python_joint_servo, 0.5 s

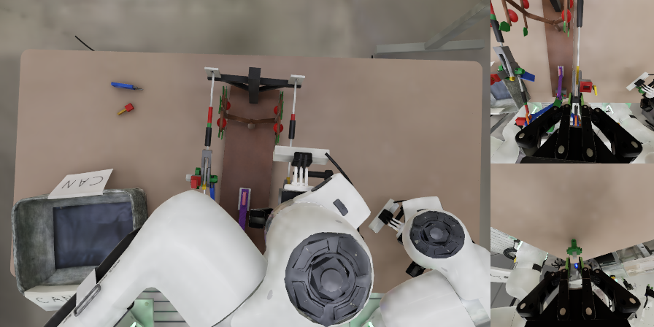R joints 16 -27 1 -157 -18 105 -27, 263 -409 78, -29 -41 -87, 82 -57 -1, 25. L joints -47 7 -4 -93 1 101 -44, 376 -69 255, 1 -1 -100, -10 -100 1, 17. Camera 455 -8 852, 2 2 -100, -1 -100 -2
right.servo_j([0.284, -0.469, 0.019, -2.736, -0.320, 1.833, -0.480])
right.gripper.move(0.025)
left.servo_j([-0.828, 0.130, -0.067, -1.622, 0.012, 1.765, -0.768])
left.gripper.move(0.017)

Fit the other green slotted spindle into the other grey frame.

right.servo_j([0.270, -0.456, 0.009, -2.774, -0.338, 1.887, -0.470])
right.gripper.move(0.000)
left.gripper.move(0.000)
